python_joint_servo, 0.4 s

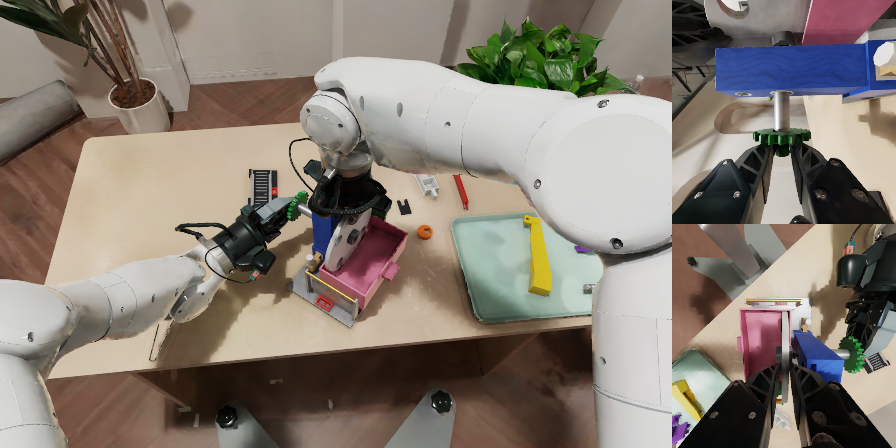R joints 27 -86 -48 -69 40 -10 64, 492 -23 198, 1 -3 -100, 59 81 -2, 8. L joints 15 -55 43 -65 5 -11 55, 568 83 130, 66 -76 0, 1 1 -100, 16. Camera 83 16 816, 53 -2 -85, -5 -100 0
right.servo_j([0.476, -1.510, -0.835, -1.197, 0.699, -0.176, 1.113])
right.gripper.move(0.008)
left.servo_j([0.270, -0.966, 0.758, -1.135, 0.091, -0.184, 0.961])
left.gripper.move(0.016)

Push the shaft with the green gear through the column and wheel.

right.servo_j([0.476, -1.510, -0.832, -1.194, 0.699, -0.177, 1.107])
right.gripper.move(0.000)
left.servo_j([0.271, -0.969, 0.758, -1.141, 0.091, -0.179, 0.962])
left.gripper.move(0.000)
